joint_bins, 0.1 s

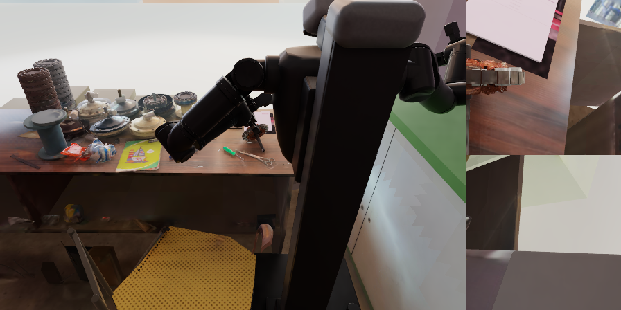R joints -47 -46 -12 -67 13 43 84, 593 -541 321, 70 42 -57, 50 -87 -3, 92. L joints 16 47 -17 -149 -25 58 -36, 389 180 119, 64 -32 -70, -76 -39 -51, 45. Camera -826 238 800, 82 3 -57, 4 -100 0

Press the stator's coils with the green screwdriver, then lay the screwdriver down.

128 128 128 128 128 128 128 255 130 129 131 125 128 129 127 126
